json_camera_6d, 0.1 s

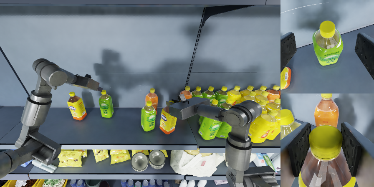R 167 49 663, -40 -9 91, 90 -24 37, 31. L -270 -31 729, 23 20 95, 94 19 -27, 67. Base. Head 0 34. Camera 653, 0 -83 -55
{"right": {"position": [0.167, 0.049, 0.663], "rotation": [-0.190, -0.966, -0.174, 0.895, -0.244, 0.373], "gripper": 0.031}, "left": {"position": [-0.270, -0.031, 0.729], "rotation": [0.239, -0.960, 0.144, 0.943, 0.194, -0.272], "gripper": 0.067}, "base": [0.000, 0.000, 0.000], "head": [0.000, 0.591]}

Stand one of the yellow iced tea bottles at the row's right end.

{"right": {"position": [0.185, 0.029, 0.697], "rotation": [-0.139, -0.978, -0.154, 0.945, -0.177, 0.275], "gripper": 0.000}, "left": {"position": [-0.269, -0.031, 0.728], "rotation": [0.240, -0.960, 0.144, 0.942, 0.195, -0.272], "gripper": 0.066}, "base": [0.000, 0.000, -0.001], "head": [0.000, 0.590]}
